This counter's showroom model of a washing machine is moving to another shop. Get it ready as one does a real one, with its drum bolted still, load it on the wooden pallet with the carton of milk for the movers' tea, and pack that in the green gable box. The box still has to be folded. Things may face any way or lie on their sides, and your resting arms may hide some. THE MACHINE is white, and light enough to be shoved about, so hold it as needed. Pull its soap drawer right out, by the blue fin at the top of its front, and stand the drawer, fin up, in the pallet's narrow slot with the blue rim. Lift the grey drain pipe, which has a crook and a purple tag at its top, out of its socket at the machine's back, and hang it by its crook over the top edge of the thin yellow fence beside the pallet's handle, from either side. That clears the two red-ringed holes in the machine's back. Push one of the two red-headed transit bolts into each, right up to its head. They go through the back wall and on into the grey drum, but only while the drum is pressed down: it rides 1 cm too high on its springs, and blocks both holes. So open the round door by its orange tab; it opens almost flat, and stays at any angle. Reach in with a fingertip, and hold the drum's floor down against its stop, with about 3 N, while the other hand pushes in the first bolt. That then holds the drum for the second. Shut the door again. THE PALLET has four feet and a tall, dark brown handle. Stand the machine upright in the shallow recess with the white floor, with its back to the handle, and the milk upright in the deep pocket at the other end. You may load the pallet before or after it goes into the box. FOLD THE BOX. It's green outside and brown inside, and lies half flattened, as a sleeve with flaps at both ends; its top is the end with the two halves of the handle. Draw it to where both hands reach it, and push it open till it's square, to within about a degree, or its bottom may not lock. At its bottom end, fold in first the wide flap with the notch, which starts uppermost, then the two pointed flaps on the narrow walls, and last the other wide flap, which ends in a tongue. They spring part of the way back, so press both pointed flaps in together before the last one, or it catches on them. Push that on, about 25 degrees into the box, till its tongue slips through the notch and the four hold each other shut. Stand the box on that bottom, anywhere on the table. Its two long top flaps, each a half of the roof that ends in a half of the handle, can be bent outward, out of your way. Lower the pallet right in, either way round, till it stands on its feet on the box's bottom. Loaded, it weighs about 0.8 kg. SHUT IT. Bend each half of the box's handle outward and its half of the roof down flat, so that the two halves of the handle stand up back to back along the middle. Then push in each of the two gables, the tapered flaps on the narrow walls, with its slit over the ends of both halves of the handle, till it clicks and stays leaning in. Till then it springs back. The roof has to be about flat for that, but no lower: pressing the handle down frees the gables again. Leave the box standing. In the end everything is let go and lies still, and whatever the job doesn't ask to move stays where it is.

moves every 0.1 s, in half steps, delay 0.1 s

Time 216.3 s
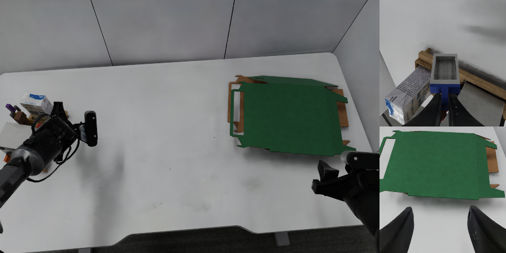C563 R573643304500563578600501499049 L410679341461582542496544410005

L433508541445514515495
L437508539452516507495
L442508536456518502495
L454508524467514501495
L463506515473512500495
